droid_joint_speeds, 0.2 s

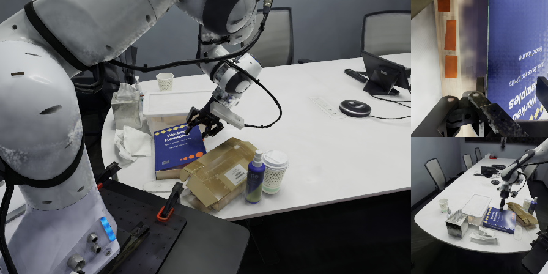R joints -33 59 26 -96 3 125 -50, 547 10 83, -32 50 -80, -44 67 60, 58. Camera -231 -366 674, 76 32 -57, 39 -92 0

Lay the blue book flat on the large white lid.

[0.00, 0.01, 0.00, 0.01, -0.01, -0.01, 0.00, 0.35]
